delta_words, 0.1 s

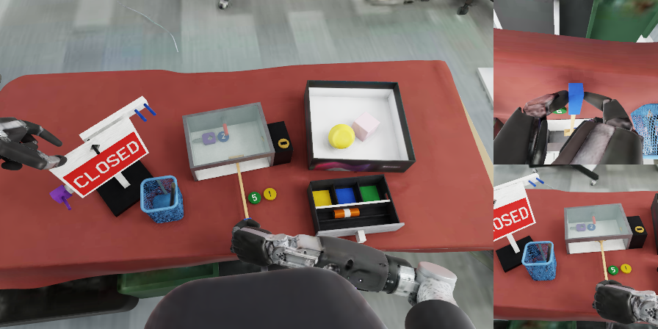R 5 744 193, -16 83 54, -97 -4 -23, 17, tips 19 18 141, 20 61 144, 4 36 88, -12 31 84, -31 31 83. L -341 500 289, 61 75 24, -51 14 85, 31, tips 14 16 140, 13 71 146, 15 37 84, 30 31 80, 47 27 75. Camera 766, -1 89 46, 100 1 0

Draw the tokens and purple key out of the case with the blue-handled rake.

R right 7 near 12 ccw 1 close 17t500499500i500500500 L right 0 open 4t500500500i500500500
